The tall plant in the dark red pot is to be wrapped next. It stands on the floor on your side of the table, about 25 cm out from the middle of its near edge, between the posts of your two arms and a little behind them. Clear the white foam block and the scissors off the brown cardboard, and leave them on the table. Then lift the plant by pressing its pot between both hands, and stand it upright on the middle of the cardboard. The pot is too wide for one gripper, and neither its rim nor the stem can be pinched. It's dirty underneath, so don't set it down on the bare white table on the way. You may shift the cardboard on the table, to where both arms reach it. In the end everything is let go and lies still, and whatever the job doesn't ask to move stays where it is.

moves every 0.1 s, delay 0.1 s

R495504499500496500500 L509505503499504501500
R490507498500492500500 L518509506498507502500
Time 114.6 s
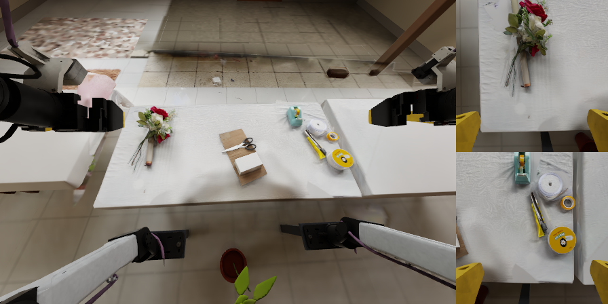C562 R602562312497589546600499508094 L425562301497589546600501505094

R484512496500486500500 L529515509497512503493
R478512495501481501500 L535517512498514504493
R479508497503482501500 L528513512499511503500
R478508498504481501500 L527513513499511504495
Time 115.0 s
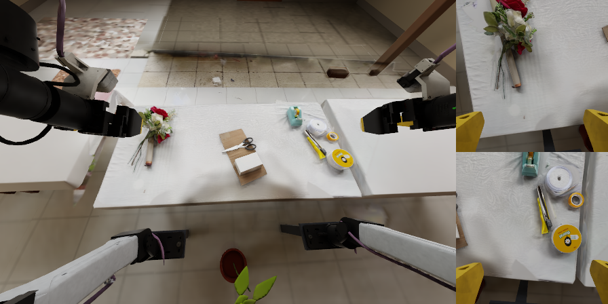C562 R599567310493590542598500518094 L435567303501591541600503491088

R477509498504480501500 L529514515500511504495
R478509498503481502500 L527514514499511504500
R477509498503480502500 L529516514499511503495
R476510497503479502500 L530516516499512504495
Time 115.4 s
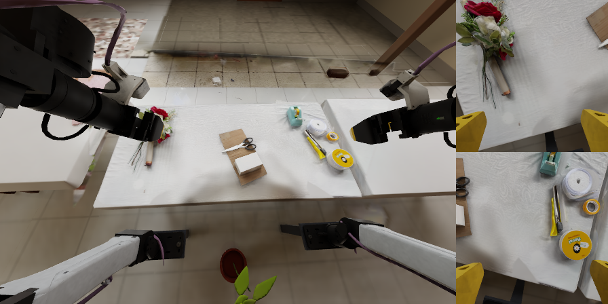C562 R594571308485590541594500533094 L445572306504592538597505476082

R477509497503481502500 L529515513499511504500
R476509496503480502500 L531516514498512504495
R475509496504479502500 L531516514499513504500
R477508496503481502500 L528514513499512503500
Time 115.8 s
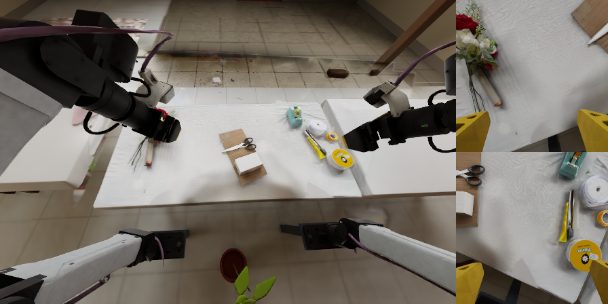C562 R588575307478590538587501549094 L455577309506594535593507463076

R476509496503480502500 L531515513499514504500
R476510496503479502500 L533517514498515504500
R477510495503481503500 L530515513499514504500
R477510494503481503500 L532513515499515504491
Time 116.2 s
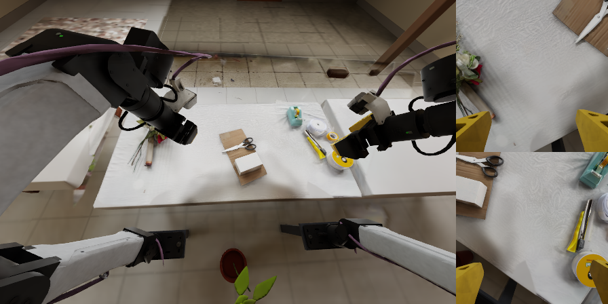C562 R583579306471590533577501563094 L465584312508595529586508450075

R476510494503480503500 L534510516501515503491
R477508495503481503500 L531507515502514503495
R476509494502480503500 L534509515501515503495
R475511494502479503500 L535510516500516503495
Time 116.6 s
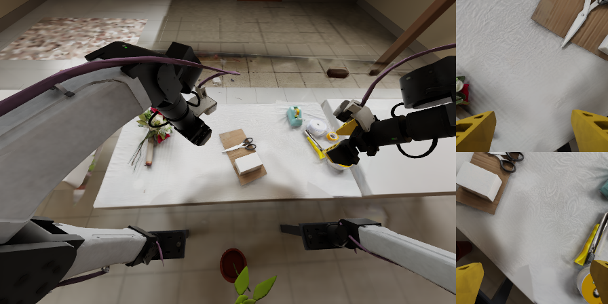C562 R577583304466589529566501575094 L475590315509597524578509438065

R477511494501481503500 L532508516500515503500
R477514494500481503500 L534511514500515503495
R476514494500480503500 L535512513499516503495
R477513494500481503500 L532510512499515503500
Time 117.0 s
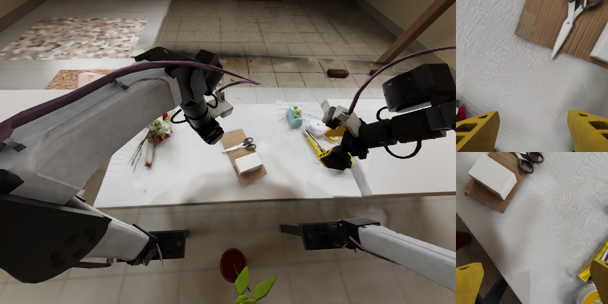C562 R572586303461589523552501585094 L485595319509597521568509427059

R477514493500480503500 L534512512499516503500
R476514493500480503500 L534514510498517504500
R478513493500482503500 L531512508498515503500
R477514492500481504500 L532516507497516504491
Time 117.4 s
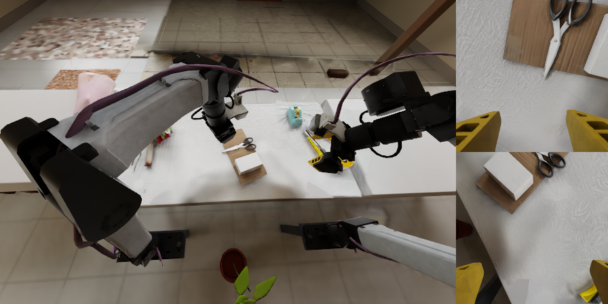C562 R566591302457589516536501593094 L496600324509598518556510418057

R476514492500480504500 L531519506495516505491
R478513492499481504500 L528516506496515504495
R477514491499480503500 L526524503494514505500
R477514490499480503500 L522529500493513505500
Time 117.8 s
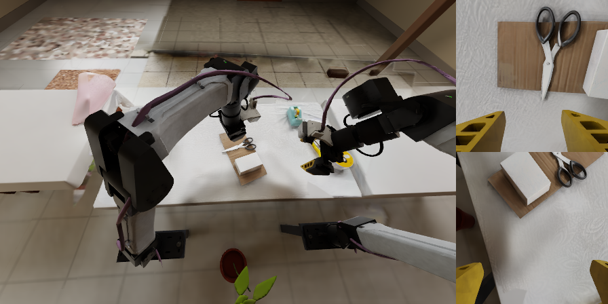C562 R561594301455589509522501598094 L505605328509598516546510412049

R478513489499482503500 L519527500494511504500
R480512490499483504500 L514529498494509504500
R483511491498485504500 L509526496494507504500
R484510491498486503500 L508522497495506503500
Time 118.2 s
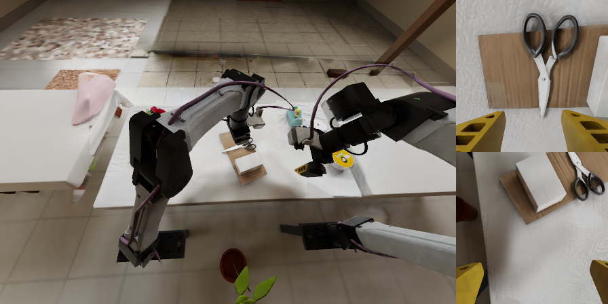C562 R556598300454589502505500600094 L511614329505599510537507407049

R486509491498488503500 L508519497495505502500
R488506491498490503500 L507515496496505502500
R490505491498491503500 L506513496497504501500
R491505491497492503500 L505511495497503501500
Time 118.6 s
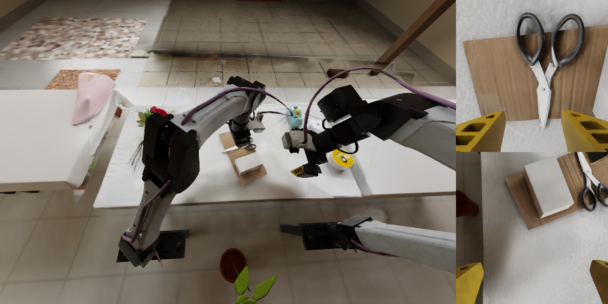C562 R552601299453588498494499600094 L512621329503600506533505406049

R491505491497493503500 L504512496497503501500
R491505491497493502500 L503514495496502501500
R491505490496493502500 L503516495496502501500
R491505490496493502500 L503516495496502501500
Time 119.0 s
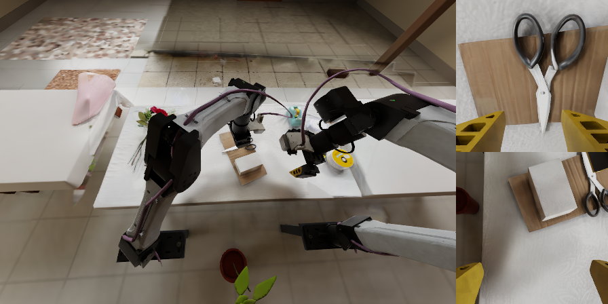C562 R551602299453588496489499599094 L512622330502600506533505406049

R493504491496495502500 L503513495496502501500
R494501492497496503500 L502512494496502501500
R495500493497497503500 L502510493496502501500
R495500493497497503500 L502508494497502501500
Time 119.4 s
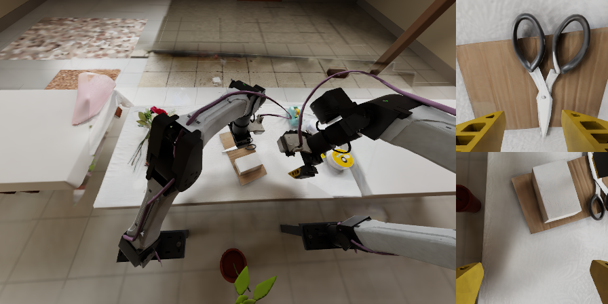C562 R550603298454588494487500599094 L513624330502600506533505406049

R495501492497497503500 L502508494497502501500
R496501493497498502500 L502508494497502501500
R498502494497498501500 L502508494497502501500
R500502495 L501506494497502501500
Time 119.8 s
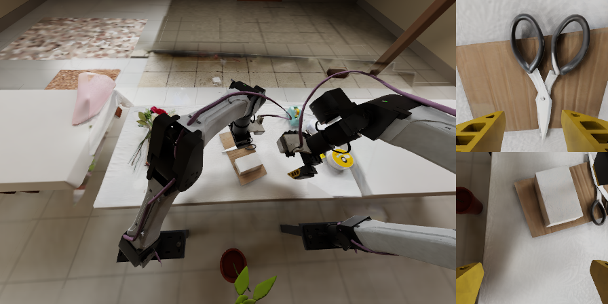C562 R549602298452587493485500599094 L513625329502600505532504405049

R501502497 L500503496
R501501498 L499500498
R501501498
hold
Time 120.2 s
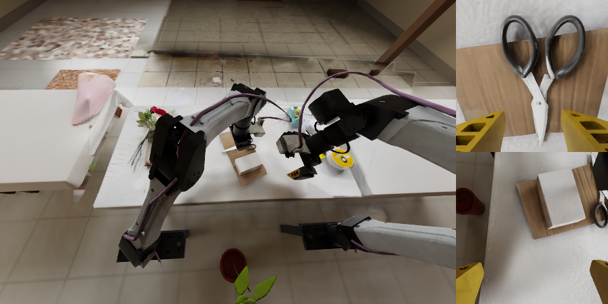C562 R549603297451587491484501599094 L514626329502600503530503405049

hold
hold
hold
hold
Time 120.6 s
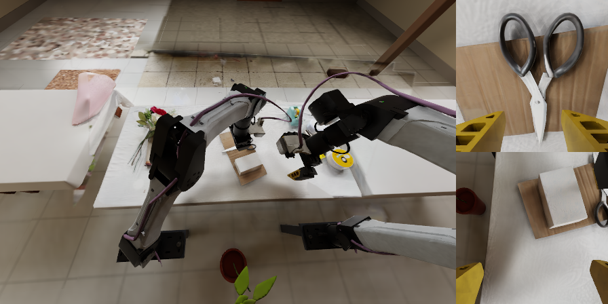C562 R549603297451587491484502599094 L513626328502600503530502405049

hold
L502501500500500500500
L503504500499501501500
L504505499
L504506499498501501500
L505506497498502502500
L505504497
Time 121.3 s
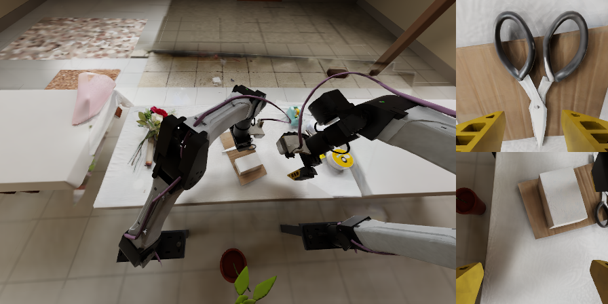C562 R549603297451587490484502599094 L513628328500600501530501405049

L504505497499502501500
L503506497
L502506498
L502508498
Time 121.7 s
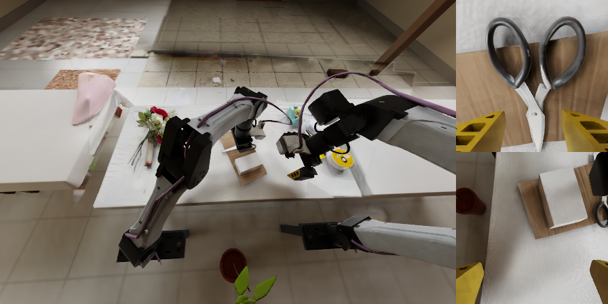C562 R549603297451587490484502599094 L515630328499600500529500404049

L502509499
L502510499
L501512498
L502513498
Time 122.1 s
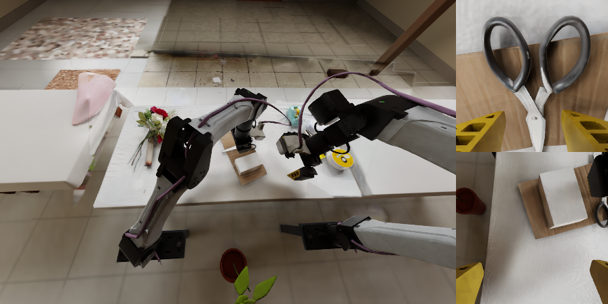C562 R549603297451587490484502599094 L515631328499600500529500404049

L502512498
L503511500
L502513499
L500500500
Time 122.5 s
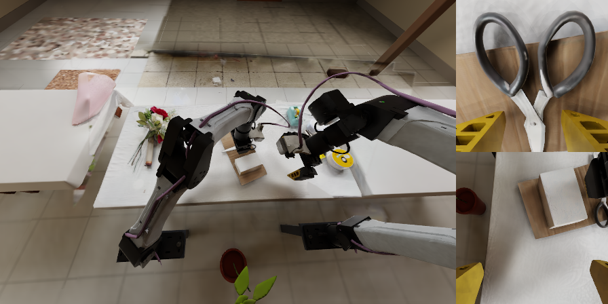C562 R549603297451587490484502599094 L514633327499600499529499404049

L500500500
hold
hold
L501499501501500500460
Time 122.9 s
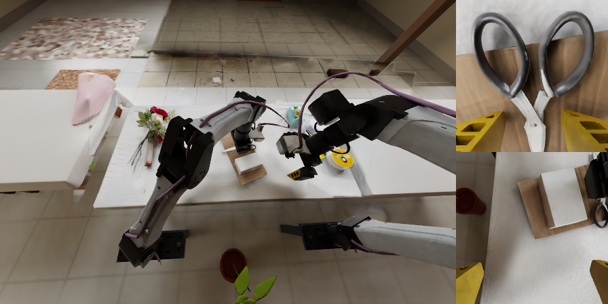C562 R549603297451587490484502599094 L514634327499600499529499404049

L501499501501500500460
L496485501502500498471
L492471500504500497473
L491470500504500497473
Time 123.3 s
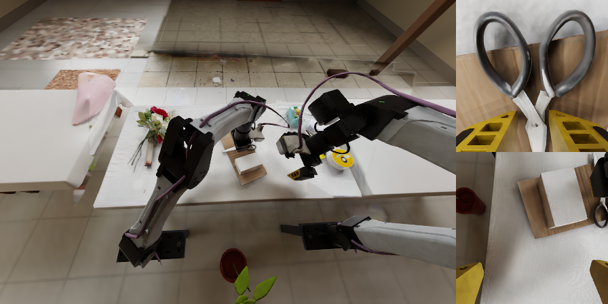C562 R549603297452587491484502599094 L514634327499600499528499404027

L480466497504500497473
L468465499505500496490
L464469499505500496490
R492504502502498497500 L461473503506500496490
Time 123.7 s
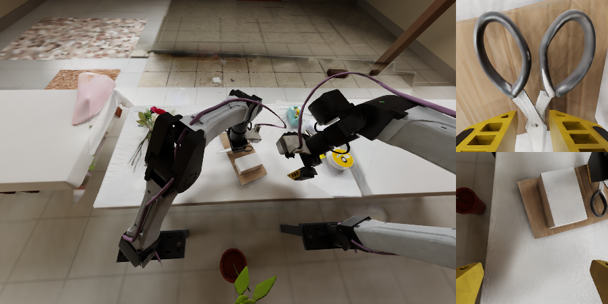C562 R549603297452587491484502599094 L508629324498600498527498404027

R484508505503497493500 L462479503507501496490
R482509507504497492500 L466484501506502497490
R478510514506497490500 L464486501506502497490
R476508520510498489500 L462485503506502497490
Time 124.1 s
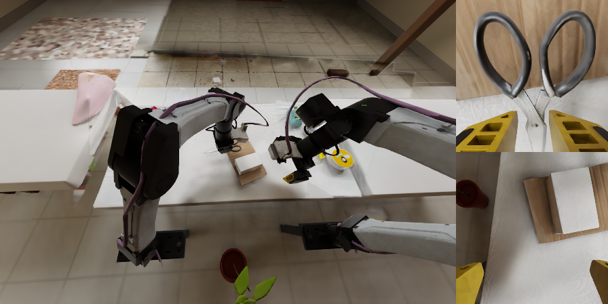C562 R545606295457590487478504598094 L496627322499600498527498404027

R475506520510498489500 L464485502506502497490
R475508520510498489500 L462485502506502497490
R475509522510498488500 L461486500507502497490
R476508521510498489500 L464487499506502498490
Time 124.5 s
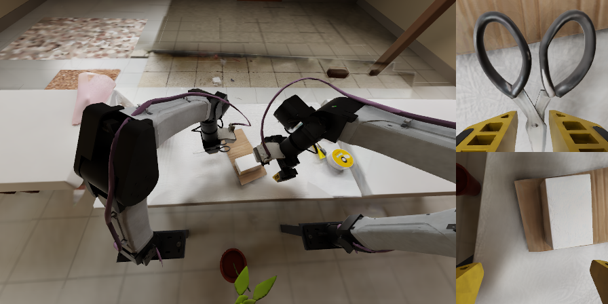C562 R537610297471595491471500596094 L483627321499600499526499404027

R475508520510498489500 L463490500505502498490
R478507519510498489500 L467493501505502498490
R479506518509498490500 L468496499504502499490
R485505515507499492500 L476494499504502499490
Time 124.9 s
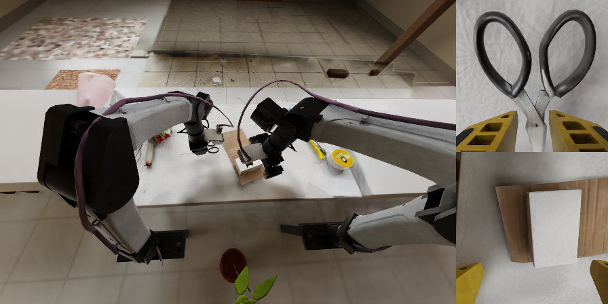C562 R529614301483598497465496594094 L471628320500600499526499403027

R491505512506500494500 L484496501504502499490
R494504510504501495500 L489498502504502499490
R494503508504501496500 L491500501503501499490
R493503508503501497500 L491501501
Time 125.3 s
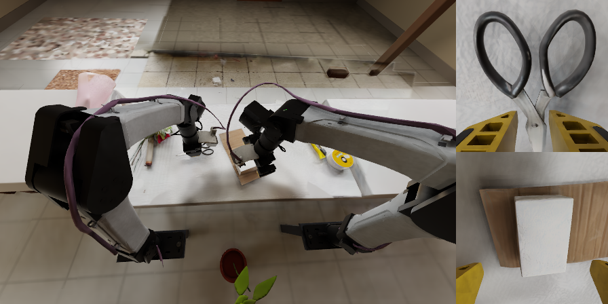C562 R526616303489599502463494593094 L466630319499600498524498403027

R494502507503500497500 L491501501
R494502508503500498500 L492502500502499499490
R494502507503500498500 L492502500
R494502506 L492503500501499499490
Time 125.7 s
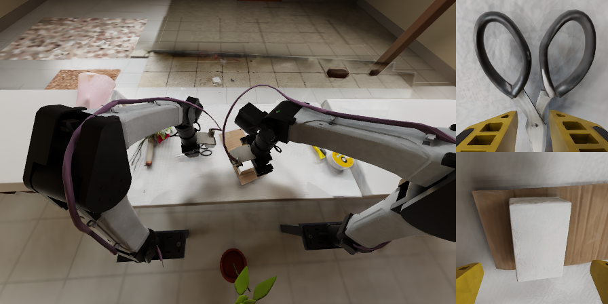C562 R524618304492600503462494592094 L464632319500600499523499403027

R493501506 L493503499
R494500507 L494502499
R495499507 L496501498
R495498507 L497500498
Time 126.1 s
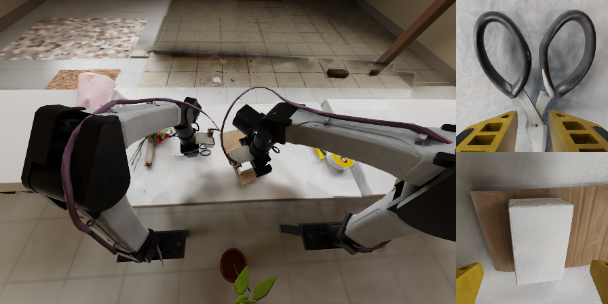C562 R524619304494600504461494592094 L463633319500600499523500403027

R495498506 L497500498
R495498506 L497500498
R497499505 L497500498
R498500503 L498499499
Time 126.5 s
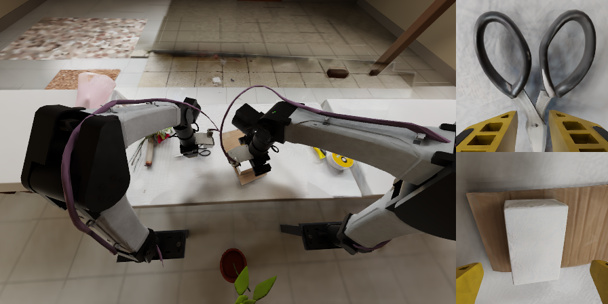C562 R523618305493600505462493592094 L463633319500600499524499403027

L500498500
L501497501
L501496501
L501497501
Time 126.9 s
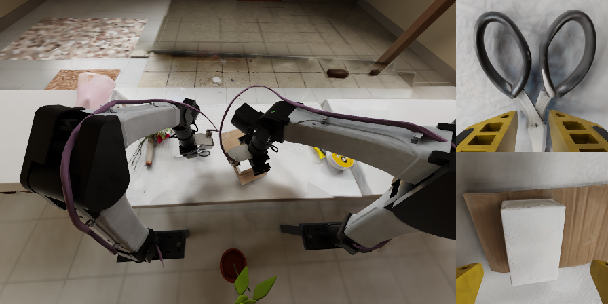C562 R523619305494600505462493592094 L462634319500600499524499403027

L500497500
L500497500
L500497500
L501497501
L500498501
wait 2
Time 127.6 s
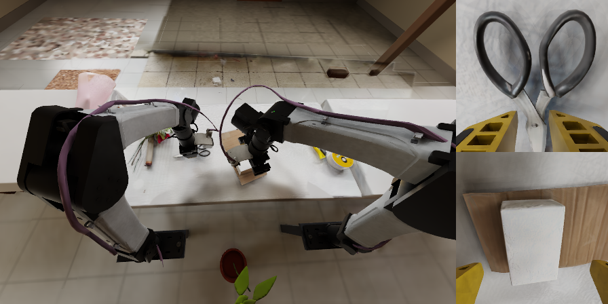C562 R523619305494600505462493592094 L462633319500600499524499403027

hold
R500507501499500498500 L500499501500500501521
R501515501498501497500 L500499500500500501521
R502526501496501495500 L500499500500500501518
R503533501495501493500
R503531501496501494500 L500488499502500500500
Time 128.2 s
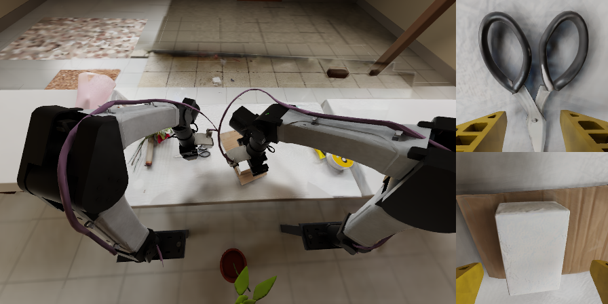C562 R523624305497600502462497593094 L462633319500600499524499403047

R503526502497502495500 L500477498504500500500
R501512503499501498495 L502465493507501498500
R501505502500501499495 L503459488508501498500
R501501502500501500492 L503468485505501498500
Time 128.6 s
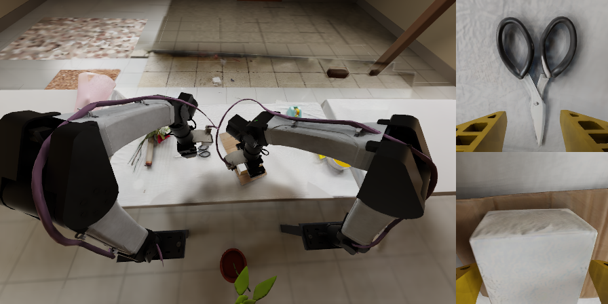C562 R523631306502600499463502593091 L462625319502600506524505403047

R502500501500501500492 L508477475502502497500
R502500501500501500492 L513485467499502495500
R502500500500500499492 L514491466498502495500
R502500500500500499492 L518491465498502493500
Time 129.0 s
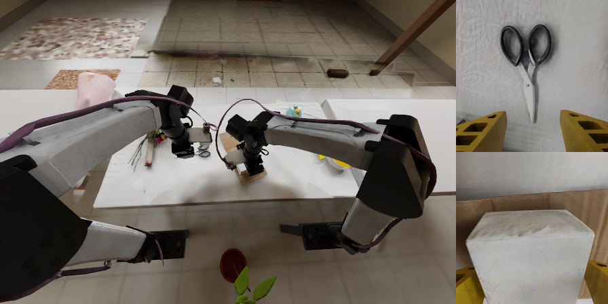C562 R523632306502600499463501593080 L464614313506599513522511403047

R502500500500500499492 L521494463497502492500
R502500500499500500492 L520499465496501492500
R501500499499500500492 L522499463496501491500
R501500499499500500492 L522498462496501491500
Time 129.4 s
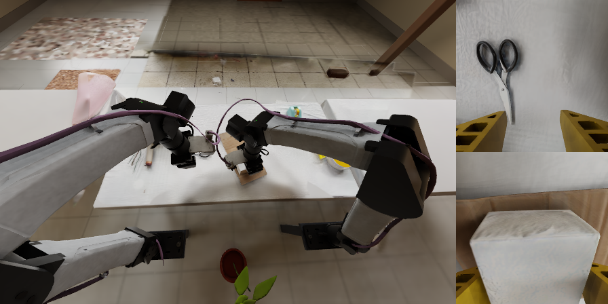C562 R523632306502600500463501593068 L469610302513598512519510402047

R501500499499500500492 L521499465496501491500
R501500499499500500492 L521497464496500491500
R501500499499500500492 L522498463496500491500
R501500499499500500492 L520499465495500492500
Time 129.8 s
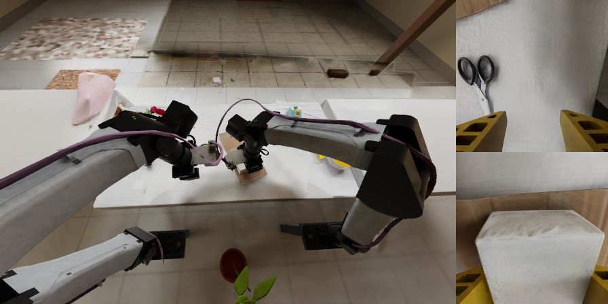C562 R523632306502600500463501593062 L475608291521597512517508402047

R502494499500500501495 L519498463495500492500
R502488499501500502495 L519498462495500492500
R503485500502500502506 L517500463495500493500
R511477500503501504500 L516498462495500492500
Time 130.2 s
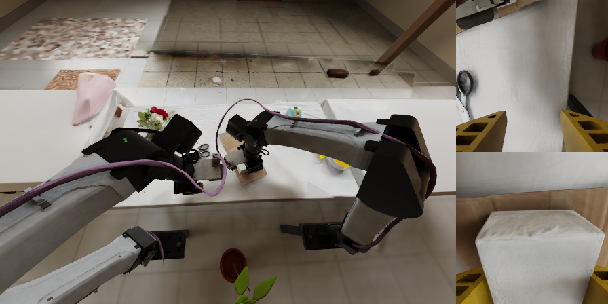C562 R523632306502600499463502593061 L480606281528595510514507401047

R518469500504502505500 L515498461495499493500
R521468499505502505500 L513499464495499494500
R529477498504502504500 L512498462495499494500
R536489496502502502500 L511499461495498495500
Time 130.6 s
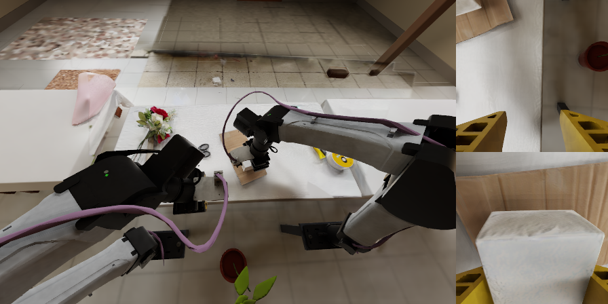C562 R528624307498600503467497594061 L485603268537593509511505401047

R536497497501502500500 L509500464495498496500
R536498500502503501500 L507499463495498496511
R535497501503502502500 L505499464496497497511
R532497500503502502500 L504500468496497499506
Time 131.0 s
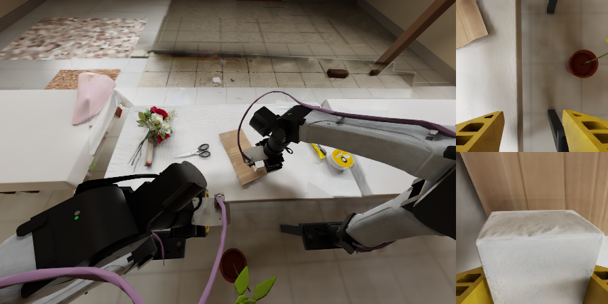C562 R539623305500600502471498596061 L488600257543590506508503400051

R534496501504502502500 L502500468497495499512
R535497501504502502500 L501500468498494500512
R532498501503501502500 L501501470499494500506
R532502501503501501500 L500500471499493500511
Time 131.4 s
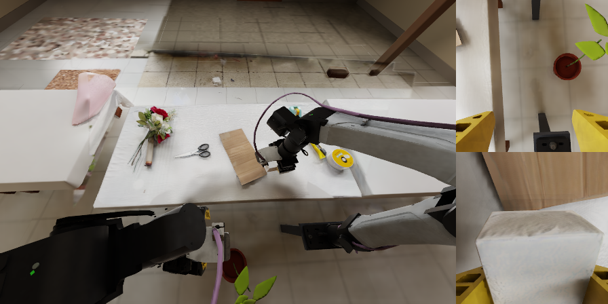C562 R552623305500600502477498597061 L489598241547588501501501400068

R530506500502500501500 L499500472499491501511
R527508499501500500500 L499500475500492501506
R520510500 L499498478500490500510
R512511501501498501500 L501496484501489499510
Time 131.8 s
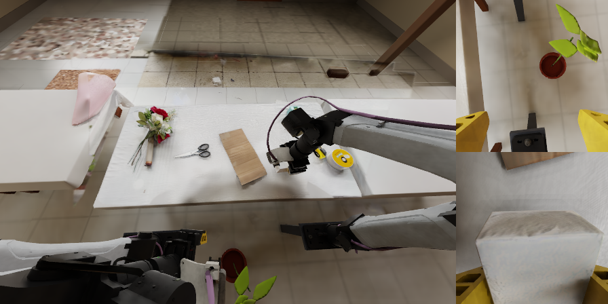C562 R563626305501600500482500598061 L487597228547588498497499400081

R509512500 L503494486501490498506
R507511500501498500500 L505493489502490497500
R505510500 L507493493502490497500
R503510500500498500500 L507494495502492497505
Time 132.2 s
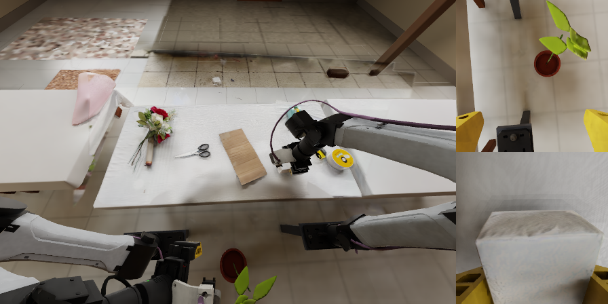C562 R566628305501600500482500598061 L485596222547588498499499400089

R504511499 L507494496502492497505
R504512498498498499500 L507494496502494497500
R504511497 L507494494501495497500
R504511497 L508494495501495497500
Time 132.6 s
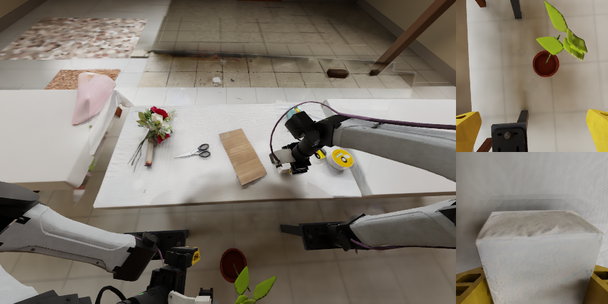C562 R566630306501600500481501598061 L485596219547588500502499400093

R504510498 L507494494502495498500
R503508497 L508494496502496498500
R502507497 L508495499502496497500
R502505497 L508496502502496497500
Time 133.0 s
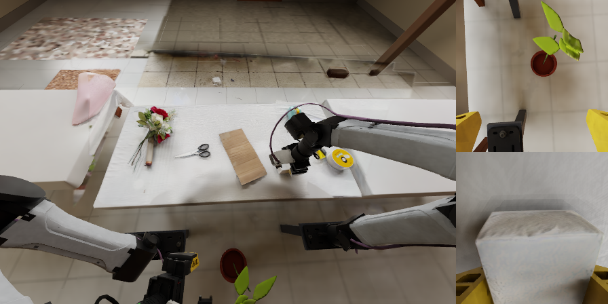C562 R567632306501600499481501598061 L485595217546589500502499400093

R502505497 L507496502502496497500
R502505497 L507497501502497497500
R502505497 L507497501502497497500
R502504497 L507496500501498498500
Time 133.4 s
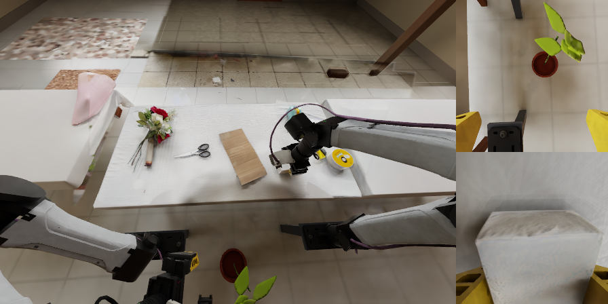C562 R567632305501600499480501598061 L485595217547588502504500400093

R501503499 L506497500
R500501500 L505498499
L503499500
L502499500
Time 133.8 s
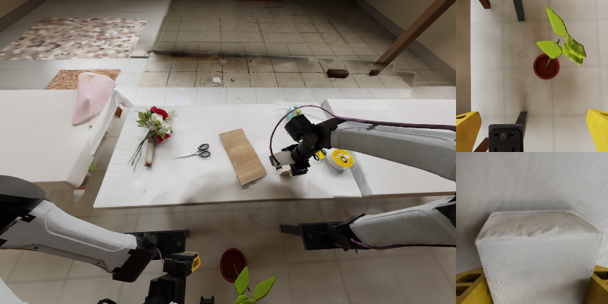C562 R567633305501600499480501598061 L486594217548588503505501400093

hold
hold
hold
R500500499499501500534 L506506491498504497500
